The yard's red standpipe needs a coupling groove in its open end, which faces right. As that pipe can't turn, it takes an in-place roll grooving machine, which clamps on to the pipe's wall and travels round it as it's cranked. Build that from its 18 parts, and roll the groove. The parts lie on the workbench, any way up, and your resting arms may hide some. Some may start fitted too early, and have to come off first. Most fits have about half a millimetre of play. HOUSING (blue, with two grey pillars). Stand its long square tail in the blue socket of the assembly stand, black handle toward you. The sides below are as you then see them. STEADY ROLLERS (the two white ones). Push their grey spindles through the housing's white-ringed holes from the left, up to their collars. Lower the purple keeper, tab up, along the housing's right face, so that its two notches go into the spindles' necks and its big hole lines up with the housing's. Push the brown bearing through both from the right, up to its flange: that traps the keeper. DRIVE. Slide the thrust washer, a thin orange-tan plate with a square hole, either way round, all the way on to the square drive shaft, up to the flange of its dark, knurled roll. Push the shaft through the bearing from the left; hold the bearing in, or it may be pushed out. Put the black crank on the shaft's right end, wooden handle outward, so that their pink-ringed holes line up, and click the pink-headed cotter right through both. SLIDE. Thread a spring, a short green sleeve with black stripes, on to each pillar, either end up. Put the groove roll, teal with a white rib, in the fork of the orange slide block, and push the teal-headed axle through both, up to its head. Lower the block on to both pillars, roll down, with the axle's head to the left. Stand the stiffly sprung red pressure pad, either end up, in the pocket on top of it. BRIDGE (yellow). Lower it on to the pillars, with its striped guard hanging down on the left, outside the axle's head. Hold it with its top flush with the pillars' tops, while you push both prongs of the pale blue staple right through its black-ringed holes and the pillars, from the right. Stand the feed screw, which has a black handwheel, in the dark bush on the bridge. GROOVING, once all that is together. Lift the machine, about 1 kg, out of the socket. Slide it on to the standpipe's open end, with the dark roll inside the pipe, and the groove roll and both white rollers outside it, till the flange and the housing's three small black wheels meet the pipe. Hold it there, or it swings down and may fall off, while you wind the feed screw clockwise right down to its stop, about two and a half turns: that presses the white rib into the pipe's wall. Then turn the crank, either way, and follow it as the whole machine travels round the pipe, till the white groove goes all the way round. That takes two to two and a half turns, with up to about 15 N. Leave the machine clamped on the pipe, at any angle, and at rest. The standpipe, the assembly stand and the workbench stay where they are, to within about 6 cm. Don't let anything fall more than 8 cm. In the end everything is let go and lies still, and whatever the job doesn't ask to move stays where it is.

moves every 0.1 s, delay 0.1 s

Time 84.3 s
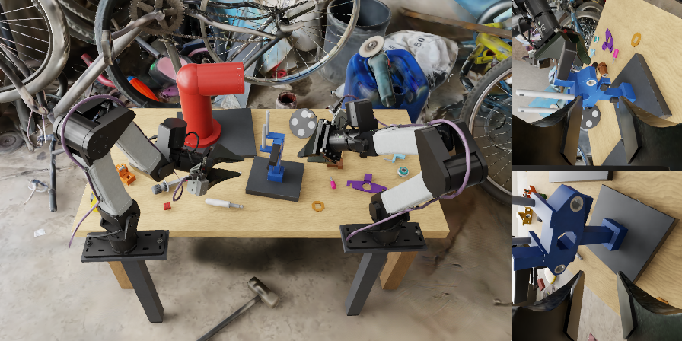C548 R536715455430555546569570521038 L489713434596522485474584452042

L455552473459487527500
L455546471459488525500
L456540472459489523500
L458531474460490520500
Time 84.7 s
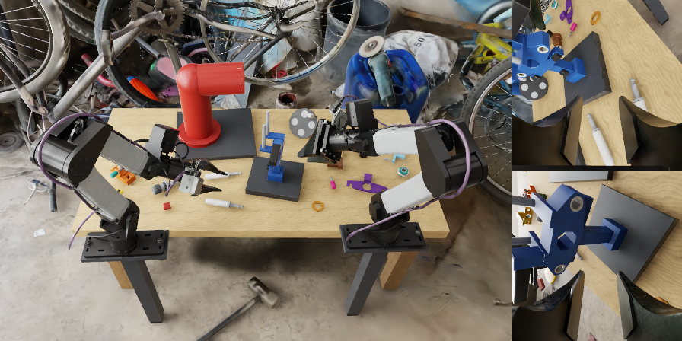C548 R536715455430555546569570521038 L476724431592539490468555423042

L461520480463491518500
L463513481464492516500
L465508487464492513500
L466506492464492511500
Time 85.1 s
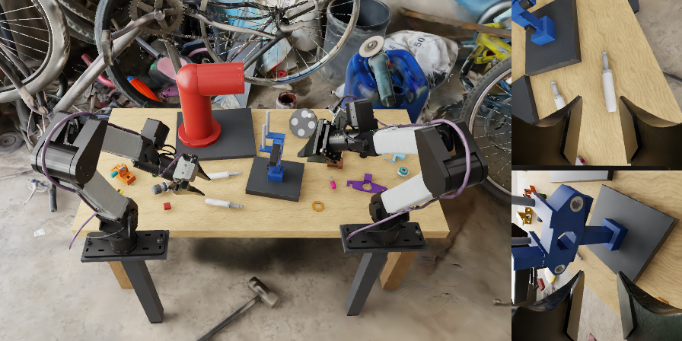C548 R536715455430555546569570521038 L467725433587549491473531409042

L473512506469492507500
L481518517474492504500
L498524511483496500500
L511524504491499498500
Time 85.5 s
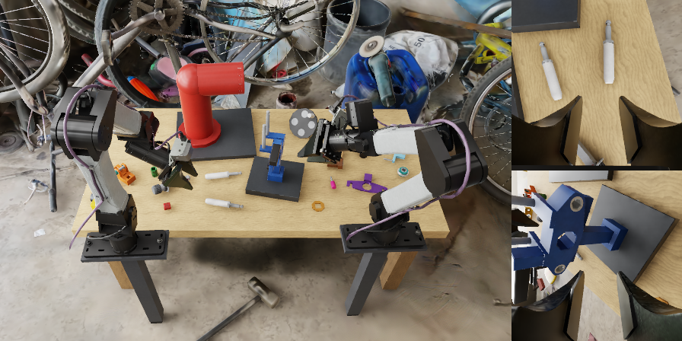C548 R536715455430555546569570521038 L459730442584553489482509402042

L514518490493501497500
L512515480490502498500
L506513476488501498500
L503510478489500498500
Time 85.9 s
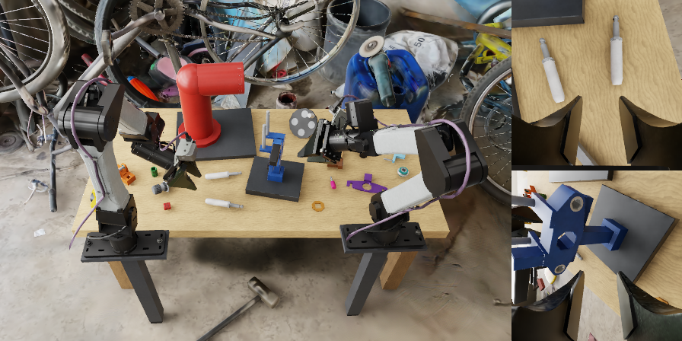C548 R536715455430555546569570521038 L462733443584553489481508402042

L502508481490500498500
L503507482491500498500
L503507483491501498500
L503507482491501498500
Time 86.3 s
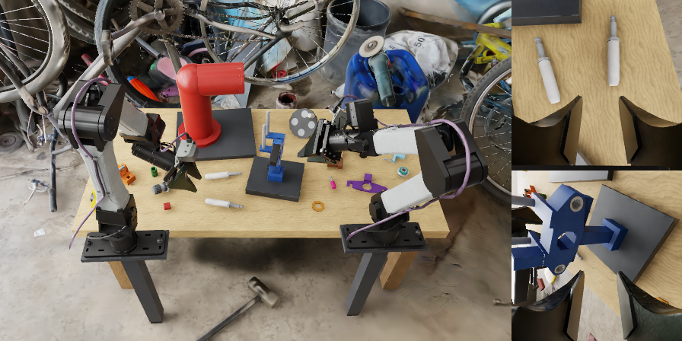C548 R536715455430555546569570521038 L462733442584553488482507402042

L502505484492501498500
L502502488494500497500
L503499493496500497500
L502498495497500498500
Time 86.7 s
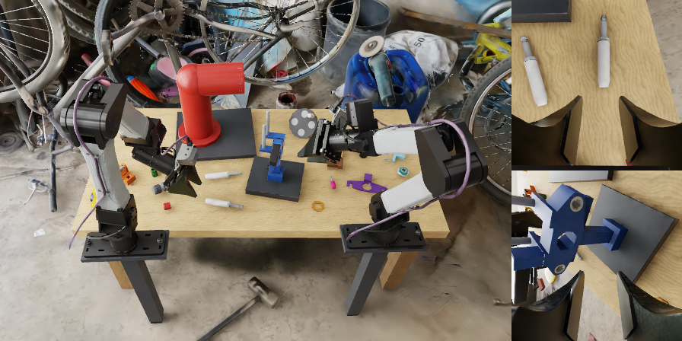C548 R536715455430555546569570521038 L463735439585551485482502402042

L501499497
L500499497
L500500498
L500500498
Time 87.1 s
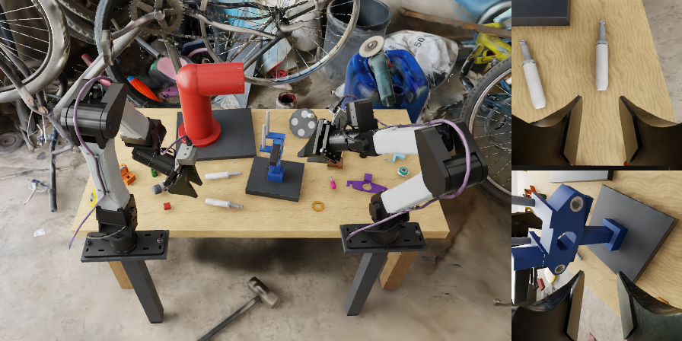C548 R536715455430555546569570521038 L463735438585550485482501402042

hold
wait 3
L502502505503500499500
L505504510505500499500
L510509512506500498496
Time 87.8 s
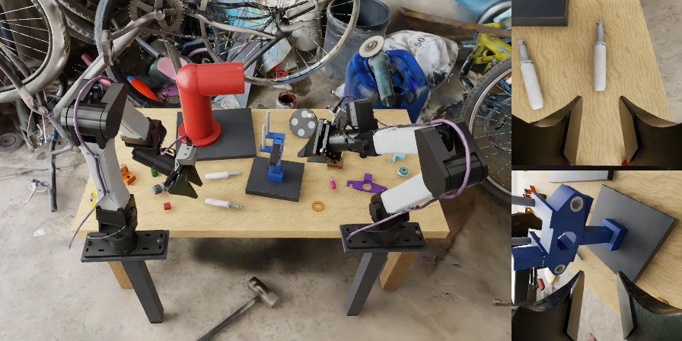C548 R536715455430555546569570521038 L463735438585550484482500402042

L515512514507499498500
L516514511507499498495
L515514510506499498500
L512512510505499499500
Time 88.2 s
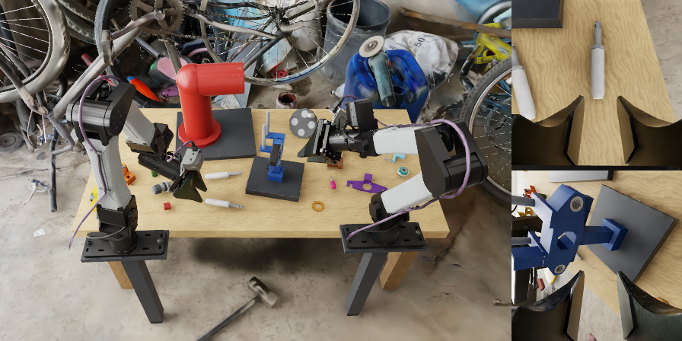C548 R536715455430555546569570521038 L467740436585550483481499402036

L510510510505499499500
L509507510505499499500
L507506510506499499500
L507506511506499499500
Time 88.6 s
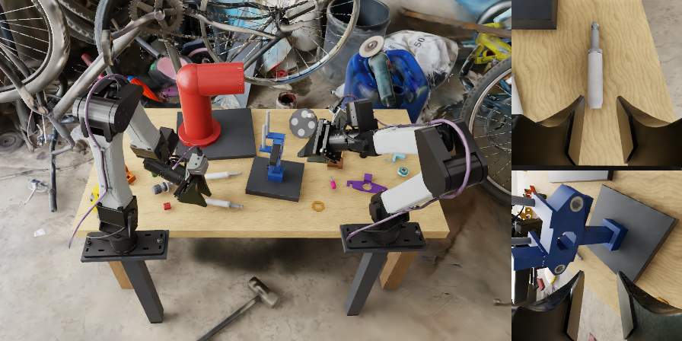C548 R536715455430555546569570521038 L469743435585550482480497402036

L507506511506499499500
L507506511506499499500
L506506510506499499500
L505506508505499500500
